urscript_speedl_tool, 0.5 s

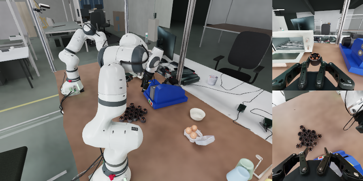R 54 642 993, -32 95 1, -8 -3 100, 68. L -59 730 1344, 75 27 60, 63 -2 -78, 43. Camera 853, 0 55 83, 100 0 0

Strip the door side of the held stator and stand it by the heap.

speedl(in_tool([-0.005, -0.001, -0.004, 0.03, -0.01, -0.11]), a=5) # right
rq_move(58) # right
speedl(in_tool([-0.016, 0.131, -0.058, -0.08, 0.00, 0.03]), a=5) # left
rq_move(245) # left
